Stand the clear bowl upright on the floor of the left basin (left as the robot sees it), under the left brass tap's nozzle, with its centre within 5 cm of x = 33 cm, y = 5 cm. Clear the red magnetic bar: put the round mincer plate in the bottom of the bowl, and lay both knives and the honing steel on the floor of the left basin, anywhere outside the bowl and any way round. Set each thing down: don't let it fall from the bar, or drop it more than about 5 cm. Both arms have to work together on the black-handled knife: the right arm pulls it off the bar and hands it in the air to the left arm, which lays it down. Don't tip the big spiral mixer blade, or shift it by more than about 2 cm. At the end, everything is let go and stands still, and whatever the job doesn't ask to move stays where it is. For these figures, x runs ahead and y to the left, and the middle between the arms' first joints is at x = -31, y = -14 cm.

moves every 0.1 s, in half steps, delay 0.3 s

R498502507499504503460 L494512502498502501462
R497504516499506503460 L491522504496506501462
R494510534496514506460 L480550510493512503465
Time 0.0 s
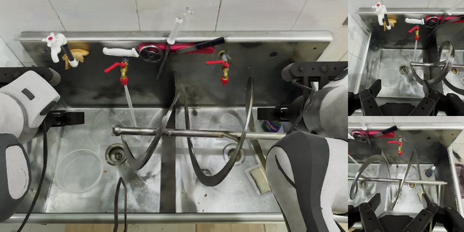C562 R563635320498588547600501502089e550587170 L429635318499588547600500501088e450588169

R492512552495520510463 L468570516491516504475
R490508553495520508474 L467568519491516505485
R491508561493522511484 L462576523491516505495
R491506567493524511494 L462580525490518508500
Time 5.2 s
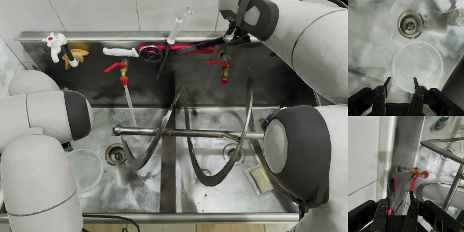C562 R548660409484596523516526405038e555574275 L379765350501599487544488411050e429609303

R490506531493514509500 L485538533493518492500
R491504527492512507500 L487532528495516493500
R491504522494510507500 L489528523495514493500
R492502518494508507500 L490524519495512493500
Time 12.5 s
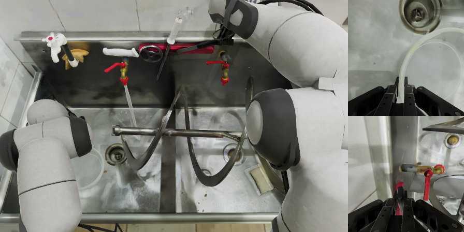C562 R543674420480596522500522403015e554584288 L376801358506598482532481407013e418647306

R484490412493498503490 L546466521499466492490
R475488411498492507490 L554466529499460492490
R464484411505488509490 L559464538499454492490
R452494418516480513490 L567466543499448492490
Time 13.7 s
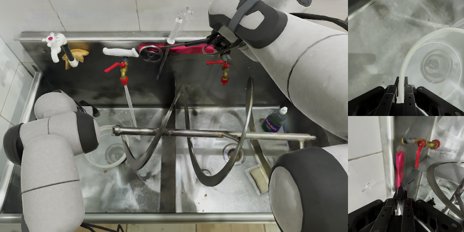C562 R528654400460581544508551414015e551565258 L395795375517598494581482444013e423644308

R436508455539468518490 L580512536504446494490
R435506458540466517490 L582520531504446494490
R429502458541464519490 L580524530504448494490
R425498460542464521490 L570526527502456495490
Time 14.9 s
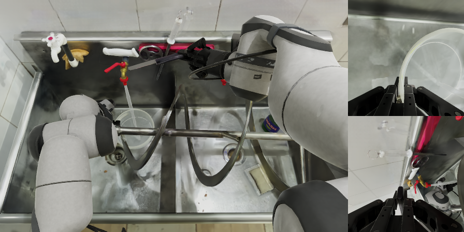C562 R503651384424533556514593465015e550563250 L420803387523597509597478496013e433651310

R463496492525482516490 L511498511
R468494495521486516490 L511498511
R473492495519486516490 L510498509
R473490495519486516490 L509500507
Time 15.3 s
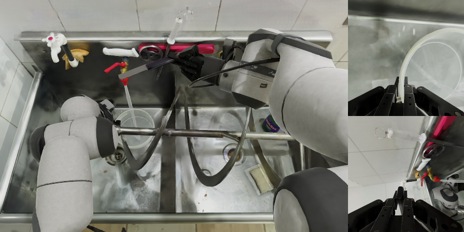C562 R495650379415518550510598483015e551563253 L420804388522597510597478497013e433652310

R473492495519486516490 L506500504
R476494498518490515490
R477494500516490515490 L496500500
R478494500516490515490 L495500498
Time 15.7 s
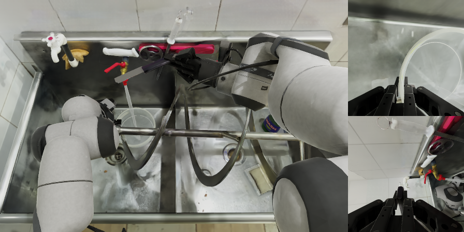C562 R492649378412511547507599490015e551564256 L422804389523597511597477498013e434653310

R481494501513490512490 L495500498
R486494503511492511490
R489494506508494510490
R490492508508494510490
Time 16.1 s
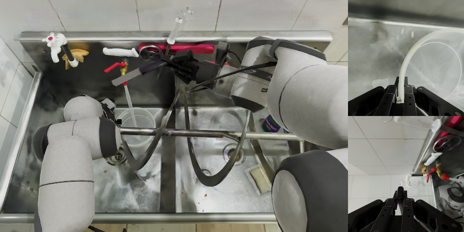C562 R490649377411506544505600495015e552565258 L422804389523597511597477498013e435653310

R492492507506494511490
R492492507506496511490
R493496509505496509490
R493498509505498507490
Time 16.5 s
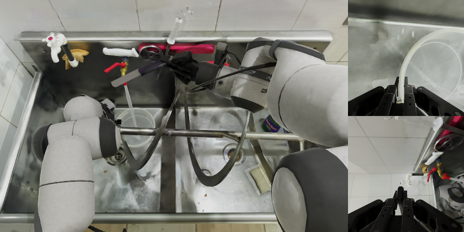C562 R489649376410505544504600497015e552565259 L421804389522597511597478498013e435653310

R494500507
R495498504
R496498501
R497496499
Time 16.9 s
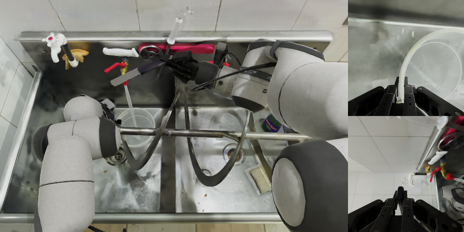C562 R489649377409501542501600499015e553566261 L421804389522597511597478498013e435653310

R499496496
R500498496
R503498497
R503500497
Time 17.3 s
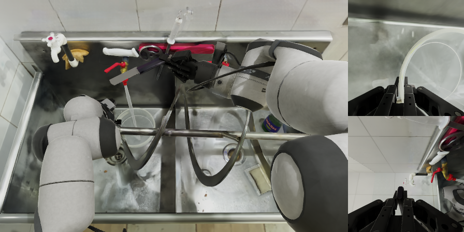C562 R488649378409499542499600500015e553567262 L421804389522597511597478498013e435653310

R503500497
R500500496
R500500496
R500500496
R500500496
R500500496
R500500496
R500502496
R500502496
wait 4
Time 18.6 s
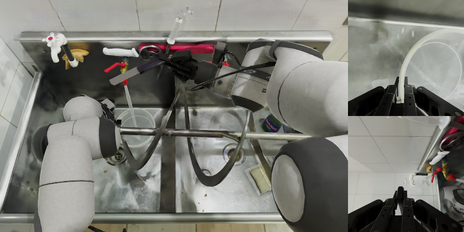C562 R489648377409500542500600500015e553567262 L421804389523597511597477498013e434653310

L501498502500500500527
L501498502500500500527
L501498502500500500527
L500498500500500500518
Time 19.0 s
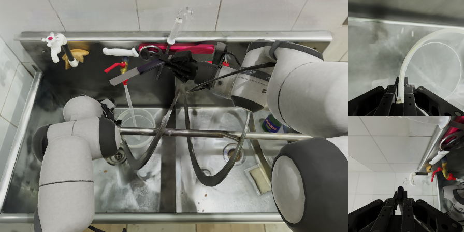C562 R489648377409500542500600500015e553566262 L422804389523597511597477498013e434653310

L499500498498500501508
hold
hold
hold
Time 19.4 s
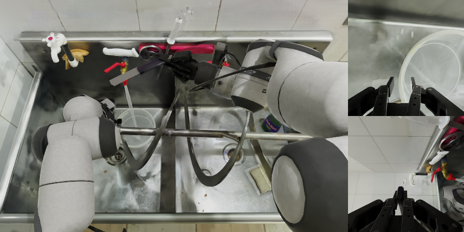C562 R489648377409500542500600500015e553566262 L422804389523597511597477498040e434653310

hold
hold
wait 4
L497490499
L497480497
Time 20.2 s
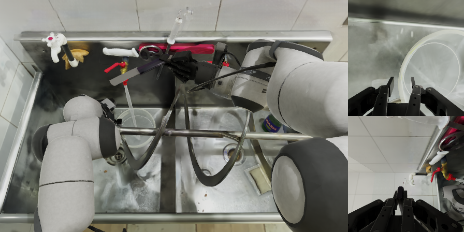C562 R489649377409500542500600500015e553566262 L422804389523597511597477498039e434653310

L491452493
L486428486
L483394472501504502500
L485372459503508501500
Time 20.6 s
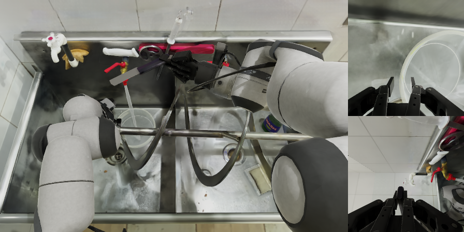C562 R489649377409500542500600500015e553566262 L421803390523597511597477498039e434652310

L488354440505516502500
L492344426508522504500
L499340417510526505500
L505338411513528506500
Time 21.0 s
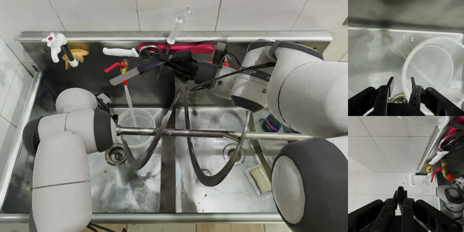C562 R489649377409500542500600500015e553566262 L418791390522597511597478496039e433640310

L510380424510522505500
L510380424510522505500
L507378423511524507500
L505364421514528508500
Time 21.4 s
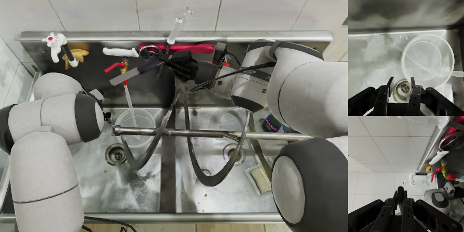C562 R489649377409500542500600500015e553566262 L416771383522597513597480485039e431619306

L501350418516530509500
L501340416516532509500
L500338415516532509500
L501338418514532510500
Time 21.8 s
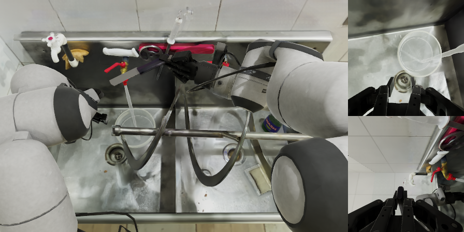C562 R489649377409500542500600500015e553566262 L416755375522596515595482475039e430601299

L505340421514532510500
L512340436513532506515
L517338449512530504515
L520338469511530502513
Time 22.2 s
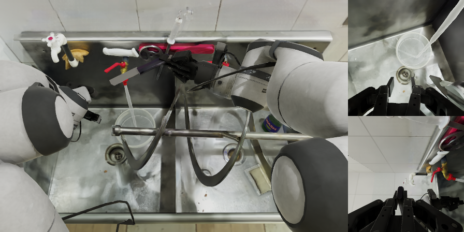C562 R489648377409500542500600500015e553566262 L415733367522596519591487462039e431584285

L522340483511528502500
L522342492511528500500
L519344495511526500500
L518348497511526500500
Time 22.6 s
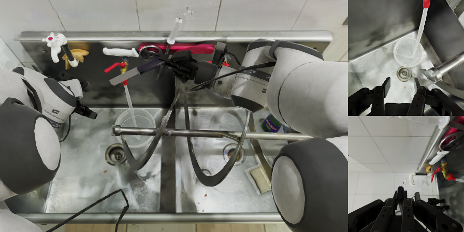C562 R489648377409500542500600500015e553566262 L417707363524594522585490448055e435570266

L518348504511526502500
L526352507509526507500
L534358511506526511500
L552366513501524519500
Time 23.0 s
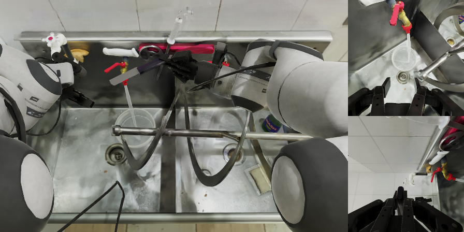C562 R489648377409500542500600500015e553566262 L421688364528593524579491440055e439564254

L570374516499522526500
L588380518495522532500
L597382519494522534500
L598386521492520537500
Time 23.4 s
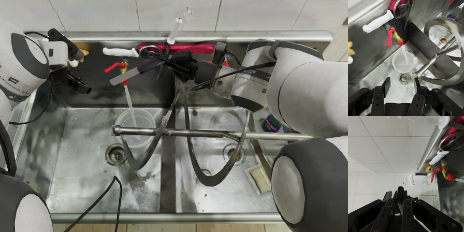C562 R489648377409500542500600500015e553566262 L426667365527594523572496430055e442561244

L594386523492518537500
L589408520492516531500
L586428519492512524500
L575450517492510518500
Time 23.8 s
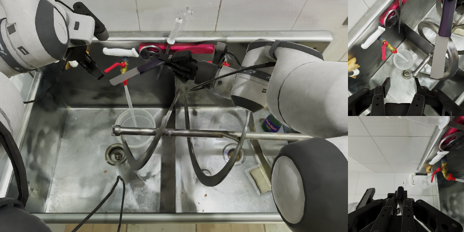C562 R489648377409500542500600500015e553566262 L441649367514598517563504423055e447561239

L578472515490506512500
L585488517488506509500
L589500520488504507500
L570504521491504505500
